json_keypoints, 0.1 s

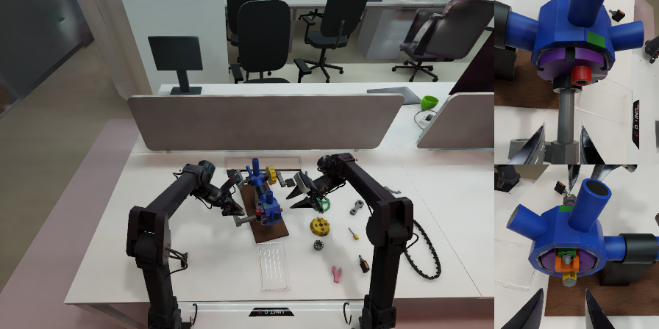R 353 -90 170, -21 83 -52, 97 26 1, 35. L 323 87 154, -13 -76 -63, -85 -24 46, 27. Camera -120 72 890, 67 0 -74, -1 -100 0
{"right": {"points": [378.7, -189.4, 232.4, 326.2, -97.0, 170.2, 379.6, -82.8, 170.7]}, "left": {"points": [338.6, 178.8, 230.1, 303.4, 81.5, 165.0, 343.1, 92.8, 143.4]}}

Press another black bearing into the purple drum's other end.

{"right": {"points": [378.9, -189.6, 232.7, 326.3, -97.2, 170.4, 379.9, -83.0, 171.0]}, "left": {"points": [338.4, 178.8, 230.2, 302.5, 81.5, 165.3, 343.3, 93.0, 143.1]}}
